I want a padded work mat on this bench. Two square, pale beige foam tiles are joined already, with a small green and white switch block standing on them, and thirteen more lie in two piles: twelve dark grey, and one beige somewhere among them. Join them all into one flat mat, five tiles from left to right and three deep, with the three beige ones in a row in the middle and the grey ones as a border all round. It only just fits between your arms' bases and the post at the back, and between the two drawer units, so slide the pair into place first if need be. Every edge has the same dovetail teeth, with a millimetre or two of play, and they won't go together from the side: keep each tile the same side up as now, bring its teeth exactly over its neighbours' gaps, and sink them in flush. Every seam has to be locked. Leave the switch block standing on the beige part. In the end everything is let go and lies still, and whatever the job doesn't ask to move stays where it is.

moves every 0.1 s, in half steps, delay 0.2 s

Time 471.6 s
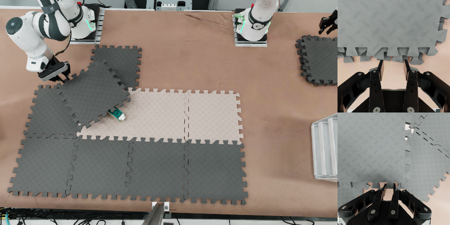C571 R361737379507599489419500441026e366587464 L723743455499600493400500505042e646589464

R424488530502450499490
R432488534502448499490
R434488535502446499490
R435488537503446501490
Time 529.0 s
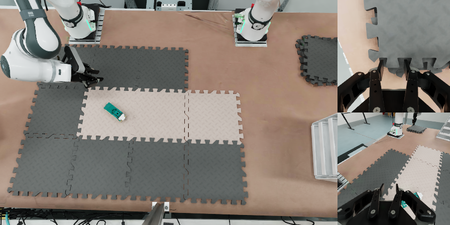C571 R420708368557576533550501413042e368591447 L766753445496599488403500524042e676613435

L499498498500500500460
L501498497500500500460
L499498498500500500474
L499498498500500500475
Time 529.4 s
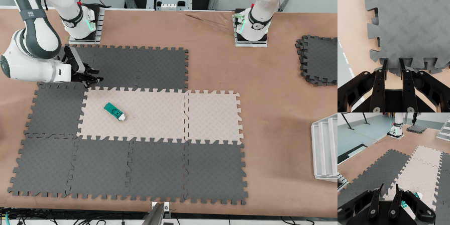C571 R420708368557576533550501413042e368591447 L766753445497599488403500524026e676613435

L499498498500500500475
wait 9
R520500503500502500500 L496476500
R542500507500504500500 L495452498500502500490
R567500512500506500500 L471446486500512500490
R582502517501508502500 L443446475498522501490
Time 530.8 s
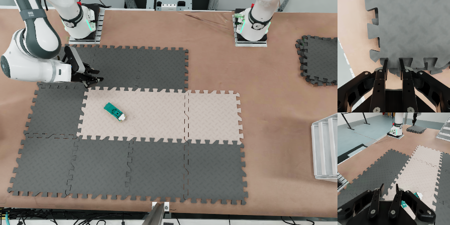C571 R420708368557575533550500413042e368591447 L766752445497599488403500525025e676613434

R590504520501510502500 L411460464500530504490
R589506525501512504500 L391472464500534504490
R585508524501512504500 L385480464500534504490
R581506526501514504500 L387482465501534502490
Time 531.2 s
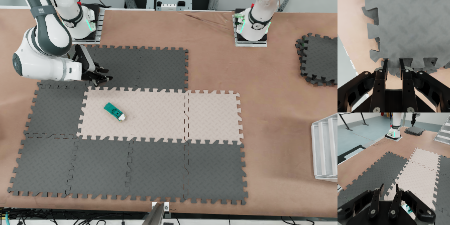C571 R433707369559575531548499412042e370591447 L762747440497599488406501533025e671609435

R579506525501514504500 L390484466500532500490
R579506525501514504500 L394482467500532500490
R579506525501512504500 L394482467500530500490
R581506524501512504500 L396480466500528500490
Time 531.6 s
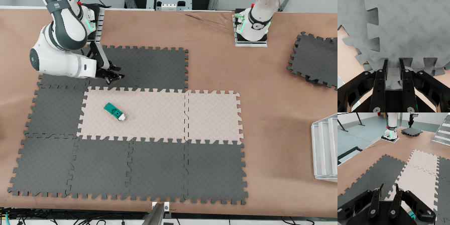C571 R446707372560575529544499410042e373591448 L749747433494599489412500547025e663603437

R582506523501512504500 L399480462497526499490
R582506521501512504500 L399480462497524499490
R583504521501512502500 L400480460497520499490
R586504517501512502500 L400480460497518499490
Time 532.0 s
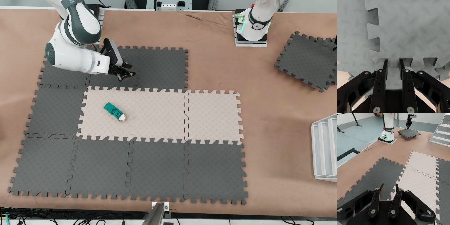C571 R459707375561575526540500409042e375591448 L736746427492599490419499558025e656598440

R588502515501512502500 L403478457497514499490
R589502512503512501500 L402478455497512499490
R588500510503512501500 L404478454497510499490
R587502508503512501500 L405480451497508499490
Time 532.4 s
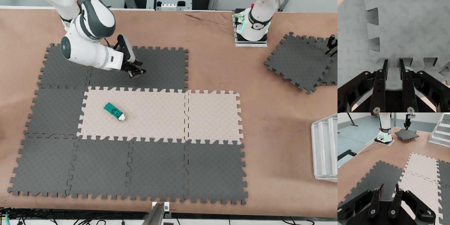C571 R471708378561575524537499407042e378591448 L723746420491599491424499565025e650594444

R562502504503510501500 L407480451
R539502500501508502500 L407482449
R517500495500506500500 L408482448
R506498493500506500500 L408482448497498499490
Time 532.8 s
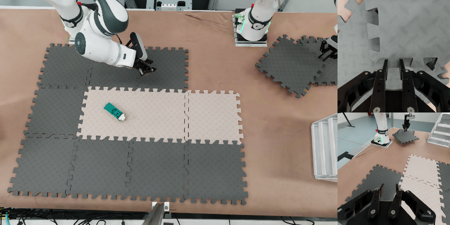C571 R482708381562575522534500406042e381593447 L711745413491599492427498568025e645591449

R504496494 L411480449497496499490
R505496496 L413480448497494497490
R503496497 L413480448497492497490
R504498499 L413480448495490498490
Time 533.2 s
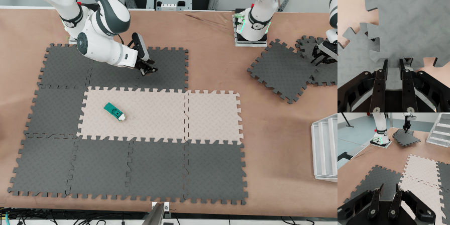C571 R483708380562575521532500405042e382593446 L698744405490599493426498567025e642590452

L411480449495490498490
L412482451495492498490
L411482454497494497490
L410482456
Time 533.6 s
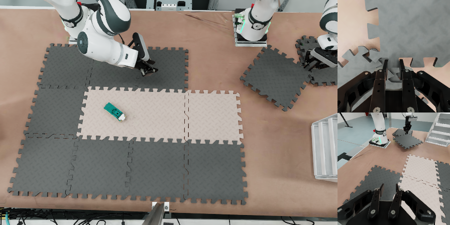C571 R483708380562575520531500405042e382593446 L686743397491599492423498563025e639589455

L410482458
L409480461497502499490
L409480465497506499490
L410480467496510500490
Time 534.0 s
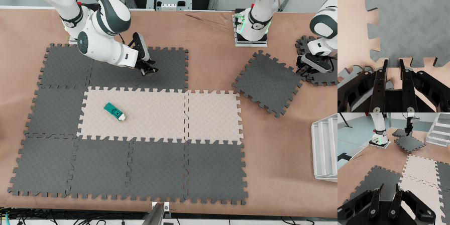C571 R483708380562575520531500405042e382593446 L673743389492599492421499562025e636588455

L407482470495514498490
L405482473495516498490
L403482478497520499490
L402482481497524499490
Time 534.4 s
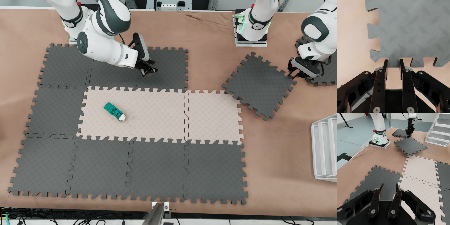C571 R483708380562575520531500405042e382593446 L661742384491599492425498566025e634588456

L402480485497530499490
L401480490496534500490
L400482499497540499490
L400482503498544501490
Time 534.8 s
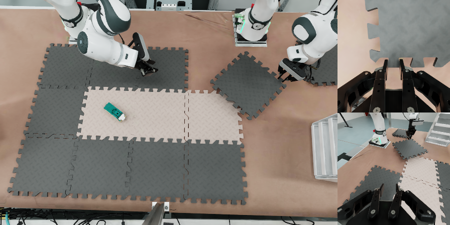C571 R483708380562575520531500405042e382593446 L647742380490599493434499575025e631588456

L405482510498550501490
L406482513498554501490
L408480517498556501490
L408480517498556501490
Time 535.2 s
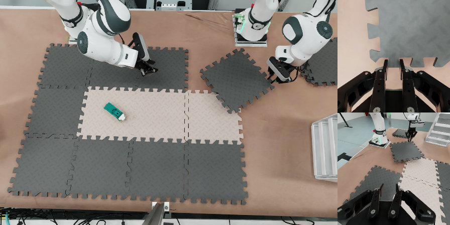C571 R483708380562575520531500405042e382593446 L632741378490599495451500587025e629587456

L406480518500556500490
L405480516500556500490
L404482514499554498490
L406482507500552496490
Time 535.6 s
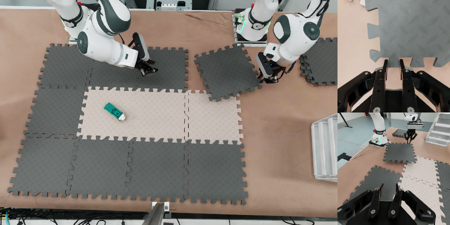C571 R483708380562575520531500405042e382593446 L619741379489599497476500597025e627587457

L411482497499542492490
L421482490499532487490
L438486486499520487490
L451496485501512487490
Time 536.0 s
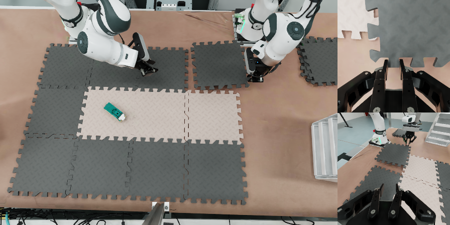C571 R483708380562575520531500405042e382593446 L605740380490599498499502600025e625587457

L464506484501506487490
L473514485501502487490
L477516485501502487490
L481516486502500488490
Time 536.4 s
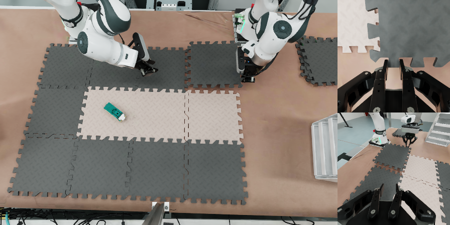C571 R483708380562575520531500405042e382593446 L597738378495600497506503600025e622587457

L489518487501500491490
L494520490
L498522490
L498524490
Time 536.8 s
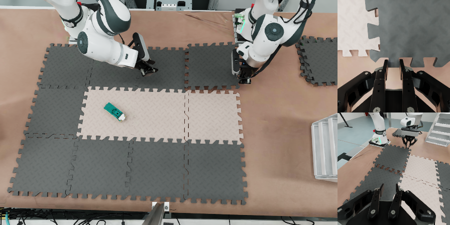C571 R483708380562575520531500405042e382593446 L594740378499600498506503600025e621588454

L498518490
L498514490
L498508490
L498504490
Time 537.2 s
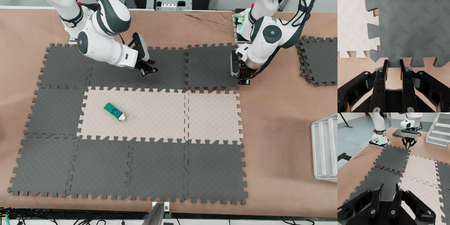C571 R483708380562575520531500405042e382593446 L594742378499600498506502600025e620588451

L498504490
L498504490
L499504492
L500504494
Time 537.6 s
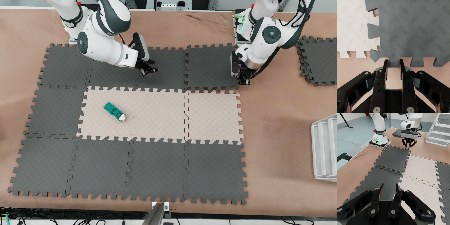C571 R483708380562575520531500405042e382593446 L594743378500600498506502600025e619589450

L500504496
hold
hold
hold
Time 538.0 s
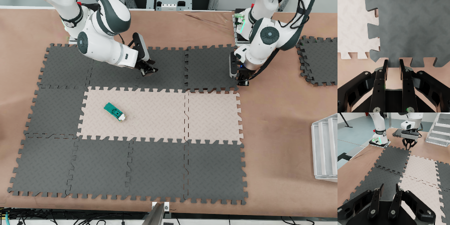C571 R483708380562575520531500405042e382593446 L593743377501600498507502600025e619589449

hold
hold
hold
hold
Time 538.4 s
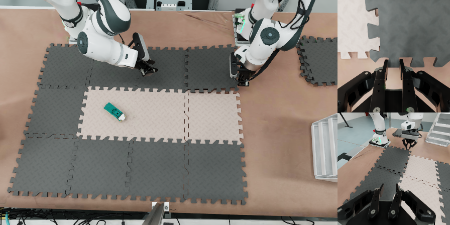C571 R483708380562575520531500405042e382593446 L594744376501600498506502600025e619589449

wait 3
L501494502
L501492502
L501486502
L501480502
L500480504
L501482508500502500490
L501484513
L501488514
L502492516
L504494516
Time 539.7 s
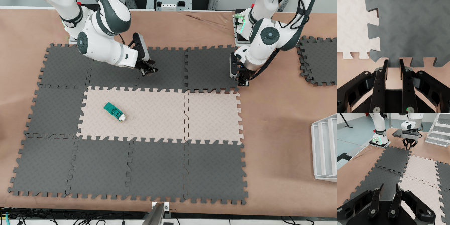C571 R483708380562575521531500405042e382593446 L593743376500600497507503600025e619589449

L504498516
L504502516
L505506513
L507508512
L506510510
L507512508500500500490
L509514507
L510516504500498500490
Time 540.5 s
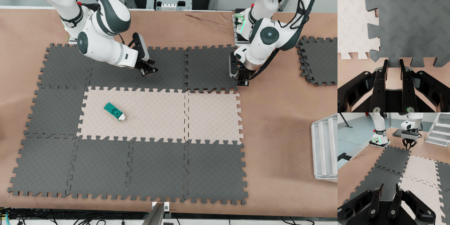C571 R483708380562575521531500405042e382593446 L593743377500600497507503600025e619589449

L510518504
L512520504
L512520504500498500490
L512520502
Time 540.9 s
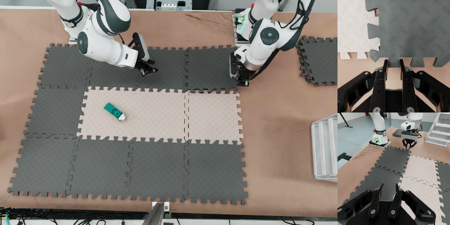C571 R483708380562575521531500405042e382593446 L594744377500600497506503600025e619589448

L512518502497496499490
L513518501
L513518501
L513518501
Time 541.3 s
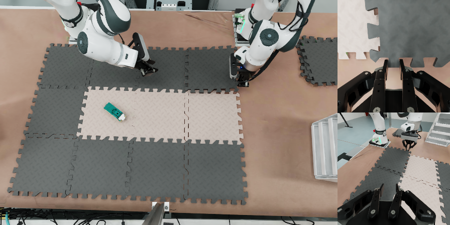C571 R483708380562575521531500405042e382593446 L594746376501600497506503600025e618590446

L513518501
L513518499
L512516502
L510514503
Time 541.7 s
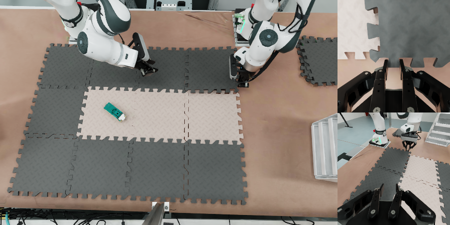C571 R483708380562575521531500405042e382593446 L595748376501600496506504600025e618590444

L508514503
L506514504498500501490
L504514505
L502514506
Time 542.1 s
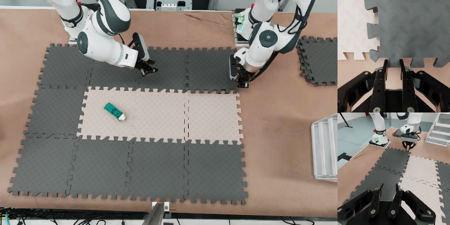C571 R483708380562575521531500405042e382593446 L595749376501600496506504600025e617591443

L501514508499502498490
L501514508
L500514511
L500516511500502500490
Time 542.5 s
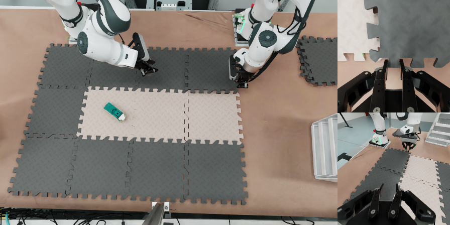C571 R483708380562575521531500405042e382593446 L595750376501600495506505600025e617591442

L498516512
L496516512500504500490
L500514511
L502512510501500497490
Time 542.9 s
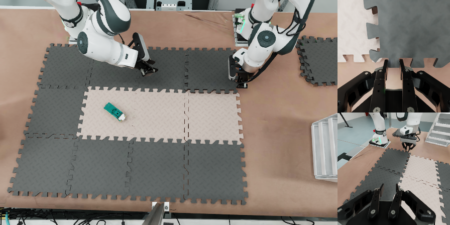C571 R483708380562575521531500405042e382593446 L594751376501600494507506600025e617591441

L506512509
L509510507500498496490
L507510506
L507510506
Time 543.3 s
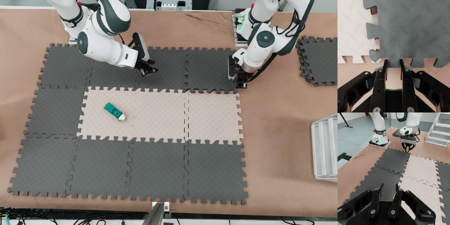C571 R483708380562575521531500405042e382593446 L594751376501600494508506600025e616592440

L505508507
L502508506
L502508506
L502508506
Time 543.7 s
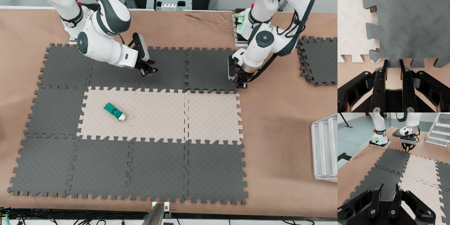C571 R483708380562575520531500405042e382593446 L595752377502600494507506600025e616592440

L502506506
L501506504
L501504502
L501502502
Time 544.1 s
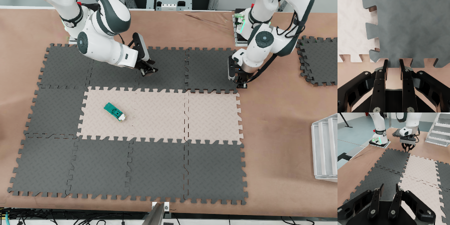C571 R483708380562575520531500405042e382593446 L595752377503600494507505600025e616592440

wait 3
L503500503502498499490
L508504503
L510506504504496500490
L514510503504494500490
L517512504504494500490
L517512504506494500490
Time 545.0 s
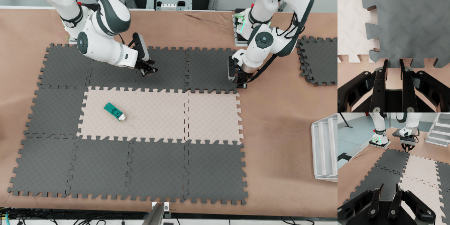C571 R483708380562575520531500405042e382593446 L595753377503600495507505600025e616592439

L513512501504494500490
L511510500505496502490
L506508498505496502490
L505504496
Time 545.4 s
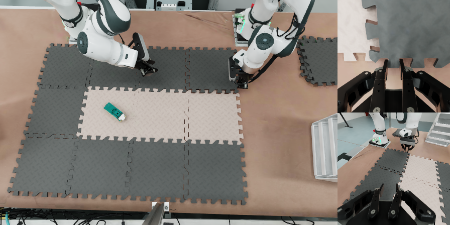C571 R483708380562575520531500405042e382593446 L597755378504600496505503600025e616593438

L502502495503498501514
L500502494503498501510
L500502494503498501510
L500502494503498501505
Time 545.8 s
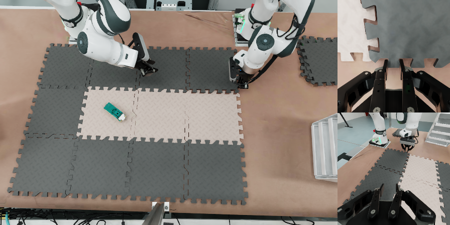C571 R483708380562575520531500405042e382593446 L598755379504600497504503600028e616593437

L500500496
hold
hold
hold
